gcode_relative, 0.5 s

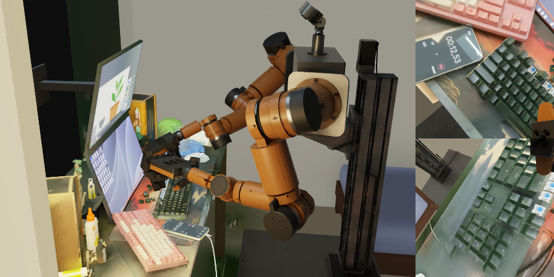R 512 27 51, -37 20 -91, -90 16 40, 56, tips -94 -73 150, -109 -130 149, -84 -147 148, -38 -90 41, -19 -109 34. L 461 181 81, 11 -16 -98, 99 5 10, 40, tips -96 76 147, -97 117 150, -73 133 147, -37 91 43, -18 109 35. Camera 83 1768 873, 13 -93 -34, -99 -14 0

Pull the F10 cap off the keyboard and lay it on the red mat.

T1 G91 G1 X-14.6 Y-6.2 Z-8.6 A0.0 B0.3 C9.5 S55.7
T1 M100 (thumb) -1.0 0.1 0.1
T2 G91 G1 X0.0 Y0.0 Z0.0 A0.0 B0.0 C0.0 S39.5
